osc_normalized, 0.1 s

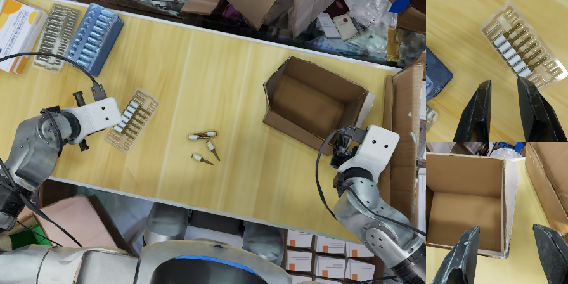R 270 -221 159, 70 -13 -70, -19 -98 0, 46. L 237 258 100, 37 -26 -89, -85 -48 -22, 21. Camera 154 24 866, 9 1 -100, 18 -98 0

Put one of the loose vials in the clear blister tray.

[0.000, 0.000, 0.000, 0.000, 0.000, 0.000, -0.12, 0.011, -0.124, -0.050, -0.085, 0.029, 0.007, 0.50]
